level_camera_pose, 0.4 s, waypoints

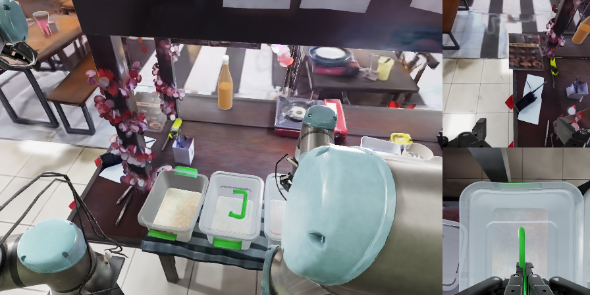R 233 720 531, 0 100 0, -99 0 13, 5. L -531 376 703, 8 88 47, 99 -2 -13, 88. Camera 899, 0 69 72, 100 0 0
R558680383500600500401500513005 L367594426508588547599498487088

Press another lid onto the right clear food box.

R558684383500600500401500512000
